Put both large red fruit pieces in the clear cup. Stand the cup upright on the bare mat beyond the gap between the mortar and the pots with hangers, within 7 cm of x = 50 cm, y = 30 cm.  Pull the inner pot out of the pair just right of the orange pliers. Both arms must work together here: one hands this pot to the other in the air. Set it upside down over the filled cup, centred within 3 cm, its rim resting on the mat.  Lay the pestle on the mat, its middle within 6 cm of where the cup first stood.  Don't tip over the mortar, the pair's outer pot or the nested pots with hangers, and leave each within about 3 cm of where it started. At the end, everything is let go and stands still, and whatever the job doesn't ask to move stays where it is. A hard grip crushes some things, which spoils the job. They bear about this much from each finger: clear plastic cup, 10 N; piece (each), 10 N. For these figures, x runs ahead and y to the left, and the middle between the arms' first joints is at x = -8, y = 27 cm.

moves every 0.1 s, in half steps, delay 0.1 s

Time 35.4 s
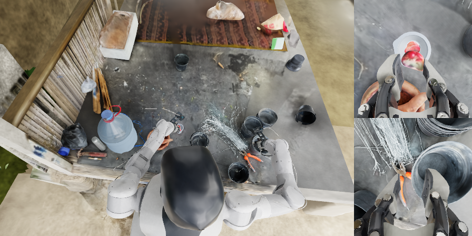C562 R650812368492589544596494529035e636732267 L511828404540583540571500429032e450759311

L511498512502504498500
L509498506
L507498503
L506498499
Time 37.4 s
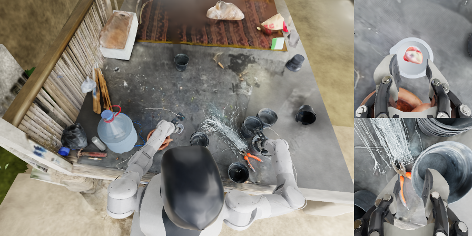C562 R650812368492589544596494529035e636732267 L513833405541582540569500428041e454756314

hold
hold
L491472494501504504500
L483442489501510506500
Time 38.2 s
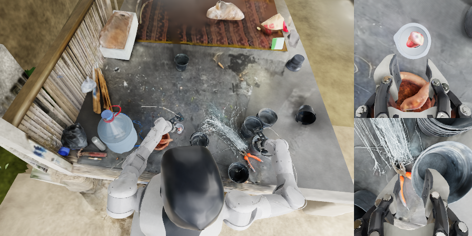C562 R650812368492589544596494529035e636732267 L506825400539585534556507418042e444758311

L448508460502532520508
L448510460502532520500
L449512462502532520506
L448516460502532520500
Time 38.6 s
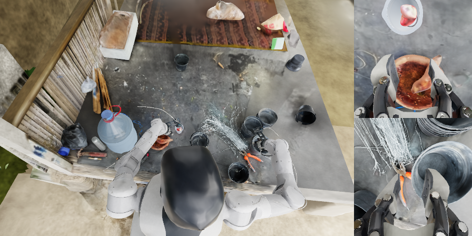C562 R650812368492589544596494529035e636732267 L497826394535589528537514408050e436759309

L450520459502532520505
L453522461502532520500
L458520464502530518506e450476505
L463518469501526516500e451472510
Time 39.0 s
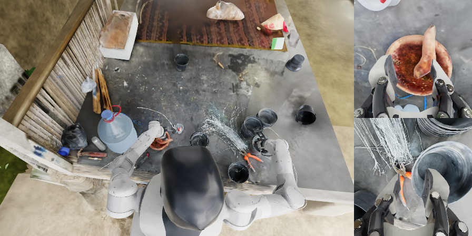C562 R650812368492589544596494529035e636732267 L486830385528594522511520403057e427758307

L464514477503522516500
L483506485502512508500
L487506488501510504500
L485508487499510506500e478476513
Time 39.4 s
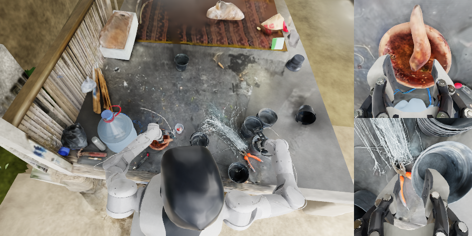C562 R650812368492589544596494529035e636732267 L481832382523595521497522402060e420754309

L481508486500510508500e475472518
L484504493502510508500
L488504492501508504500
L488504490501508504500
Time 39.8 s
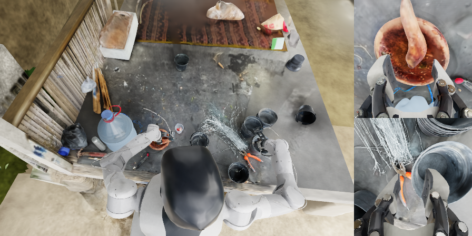C562 R650812368492589544596494529035e636732267 L479833379520596519490521403060e417750310

L486504491501508506500e484478512
L490506492499506504500e485474516
L491502498
L494500501
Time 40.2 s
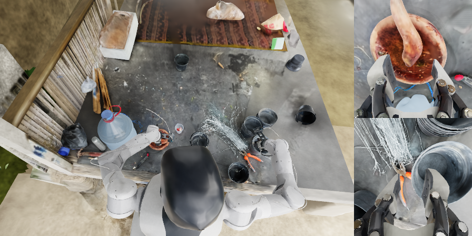C562 R650812368492589544596494529035e636732267 L477834378519597518485521403060e415748312

hold
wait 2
R502520500 L501520504
R502536500 L506536507
R499544496 L507540505500502500500
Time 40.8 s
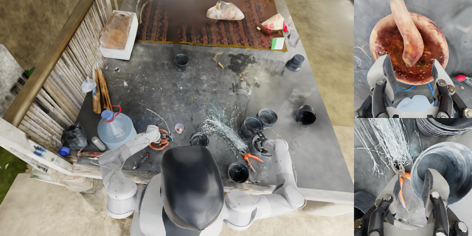C562 R650814368493589545596494529035e636733267 L477836378519596519485521403060e416747312

R499526496 L505522503
R500520498 L501518504e509490514
R500520500 L503518505e510488518
R500522498 L501520504
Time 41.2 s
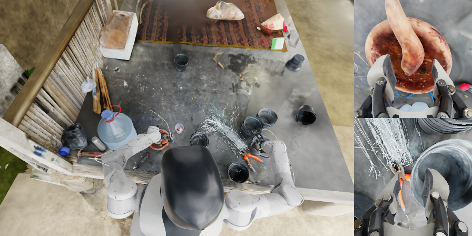C562 R650819368493589544596494529035e635735268 L478841379519596519485522404060e419748314

R500518498 L503516503
R500516498 L503514503
R500516498 L503514503
R500516498 L502514502
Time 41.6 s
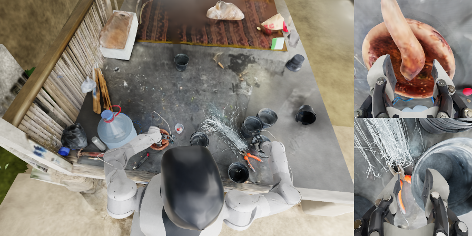C562 R650823368493589544596494529035e634737269 L478844380519596518484522404060e421747316

R500514500 L504512501
R498508500500498500466 L502508502500502500460e506492511
R500504498500498500466 L502504500500502500460e502490510
R500502498500500500478 L497500503500500502471
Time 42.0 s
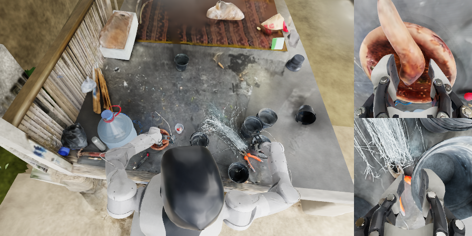C562 R650825368492589544595494529013e633737270 L479846380520596518484522404046e422747316

L496500501500500502478
L498500500500500502478
L498500500500500500478
hold
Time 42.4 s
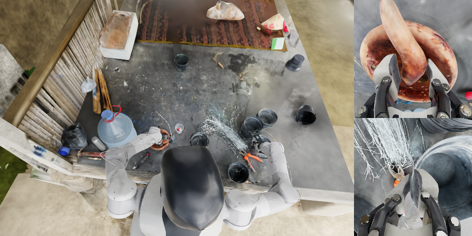C562 R650825368492589544595494529004e633737270 L479846380519596518484522404043e422747317

hold
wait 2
R500492500 L497470497
R500484500 L496442491
R500480502 L499430494
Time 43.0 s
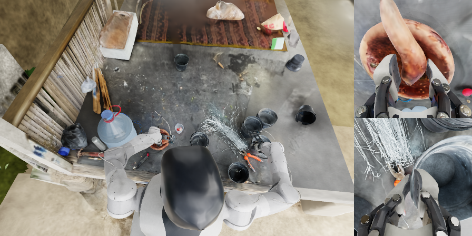C562 R650824367492590544595494529004e634737270 L478843379518597518484521404043e420746316

R501474506 L494450471496498501490
R502472508 L480472447491494504490
R502472508 L476486438489492506490
R500472508 L476492436489492506490
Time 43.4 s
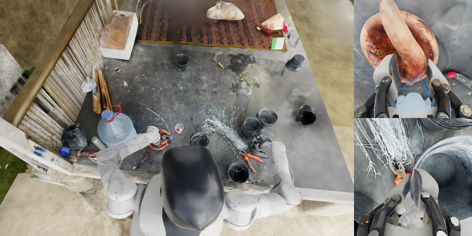C562 R650821366492590543595494529004e634736269 L474834372515598514487517402043e412743314

R500472508 L478496433489492504490e466486483
R500472508 L475500432489494504490e468486482
R500472508 L471502433489494506490
R500470508 L473500430489492504490
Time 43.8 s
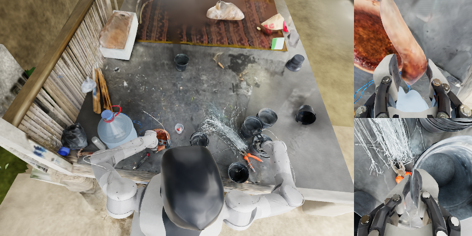C562 R650818366492590543595494529004e635734268 L469834359511599508492508401043e406741310

R500472508 L473502430489494504490
R502472508 L473502430489494506490
R501472506 L472502428489492506490
R502470508 L472504428489492504490
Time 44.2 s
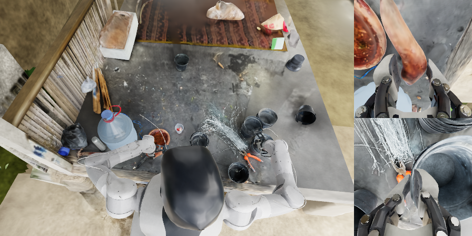C562 R650814366492590543595494529004e636732267 L464833346507600501498501400043e400740306

R500470508 L473512430489492504490
R500470508 L473522430487492507490
R500472508 L476522436487494507490
R500470508 L485540458493498504490
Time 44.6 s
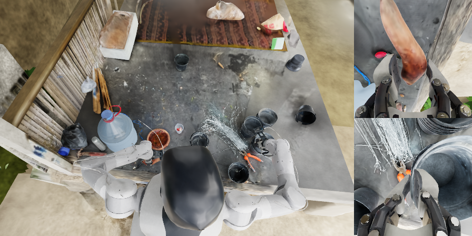C562 R650810366492590543595494529004e636731266 L458836334503600493504493400043e397739301

R499466506 L491556477
R502462508 L497556484
R502460508 L498546490e514526489
R500460508 L501532496e512522491
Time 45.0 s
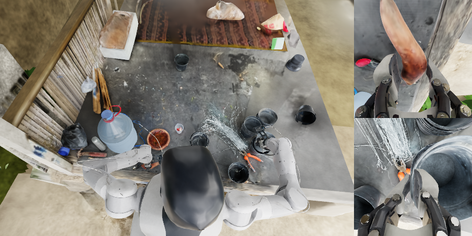C562 R650805366492590543595494529004e637729265 L456845330502600492504492400043e398742300

R499462506 L503526495
R499462506 L504516499
R500462508 L502512500
R500472508 L502508498500500498533
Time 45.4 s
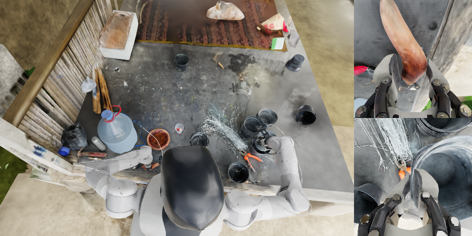C562 R650799366492590543595494529004e637728264 L456849330502600491504491400043e400745299

R502484508 L501504496500500498533
R501492506 L501502494500500500527
R501492506 L499502496500500500508
R499492506
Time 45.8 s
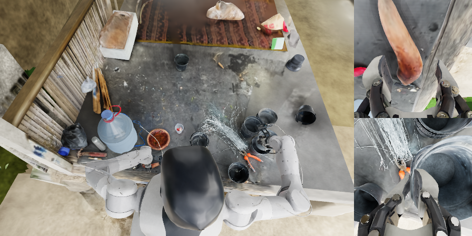C562 R650797367492590543595494529004e638727263 L457850330503600492504492400074e400745299

R499492506
R499494504
hold
R500460500 L500454500
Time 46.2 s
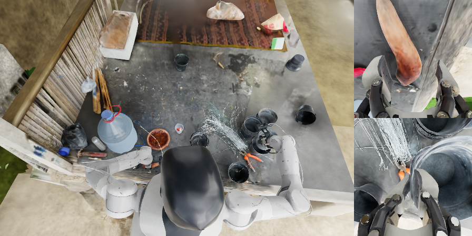C562 R650796367493590544595494529004e638727263 L457850329503600492504491400074e399745299

R500424500 L500406500
R503436505 L504424511
R501474504 L507470513
L503496503
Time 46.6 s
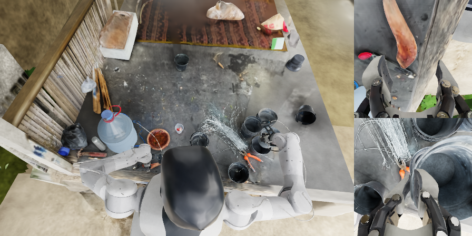C562 R650787368492589544596494529004e638725263 L456839329503600491504491400074e395740298

hold
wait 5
R477472497502498510498 L512464510495492487500
R453442492504498520498 L523428520490484473500
R447422493507498525498 L520408537493480469507
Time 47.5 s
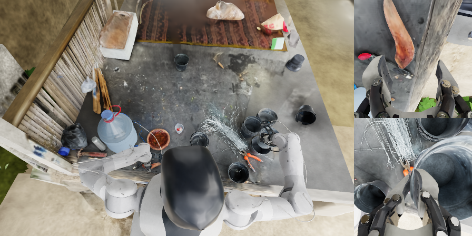C562 R646784366487589544595499530004e638724261 L459834329509599488508487401074e394738298

R451422492507498525498 L520406535494480471507
R453424492507498525498 L519408531494482471508
R452422494508496527498 L521408530493482469500
R452420494508496527498 L519410531493480469506
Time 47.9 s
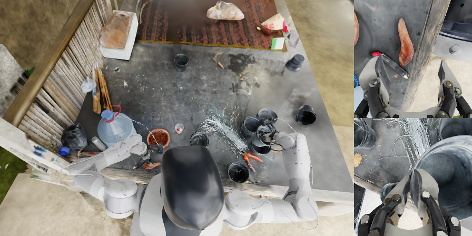C562 R635769364469583547593516531004e639720257 L464815334533593484518477404083e388730296

R452418494507498525498 L521408530493480469500
R454418494505498523498 L521408530493480469505
R452418494505498523498 L519408531493482469500
R452416494507498521498 L518410529491482469506e488484484
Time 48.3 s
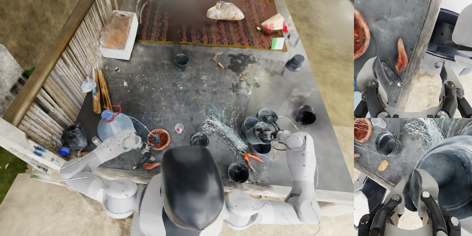C562 R625753363453573549588533534004e639717255 L469797339556581485524466409089e384723293

R453416492506498519498 L519410531491480469500e490486484
R454416494507498521498 L518412529491480469506
R454416494507498523498 L516414529492480471500
R454418494507498525498 L516414529492480471506
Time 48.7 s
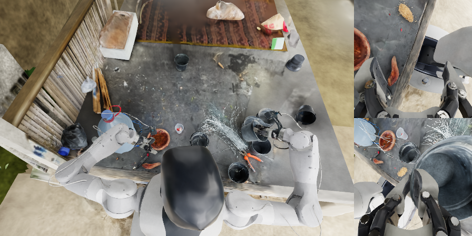C562 R615737361442563551581546537004e640716253 L474778345575565488527454416095e382719290

R452418494507498525498 L519410531493480469500
R452418494505498525498 L521406530491480469505
R452416494505498525498 L522402528492480471500
R451418492507498525498 L527398531494482471505
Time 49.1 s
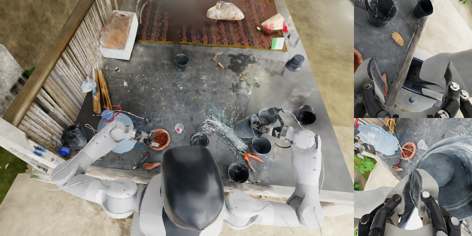C562 R605721359430549552571559539004e640715252 L479759350589546496527442423102e381716289

R447420493507498523498 L531398530494482471500
R443424494507498523498 L535404529491480469506
R440424495507496525498 L536410527491480469505
R431436494506496527498 L540420524491482469506e504518501
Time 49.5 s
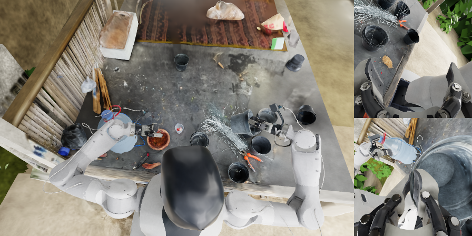C562 R594705358422533553558569543004e640715252 L485739356596525507523431431108e380715288

R427442495506498529498 L543426521491482469500e507526505
R427462495506498527498 L543440517491482469506
R428476497505496523498 L540452516492484471500
R446488497503496516498 L531470510494490481500
